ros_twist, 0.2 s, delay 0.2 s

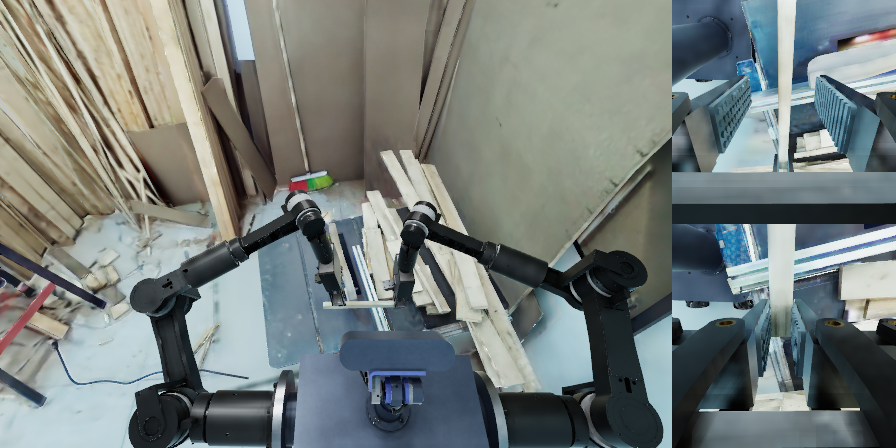R 370 -89 216, -1 0 -100, 100 2 -1, 13. L 363 83 285, 2 -17 -99, 100 4 1, 48. Camera -127 66 1237, 62 3 -78, 1 -100 -3

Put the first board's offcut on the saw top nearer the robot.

right_twist: {linear: {x: 0.007, y: -0.009, z: 0.003}, angular: {x: 0.01, y: 0.01, z: 0.00}}
right_gripper: {position: 0.000}
left_twist: {linear: {x: -0.002, y: 0.004, z: 0.002}, angular: {x: -0.01, y: 0.01, z: -0.01}}
left_gripper: {position: 0.046}
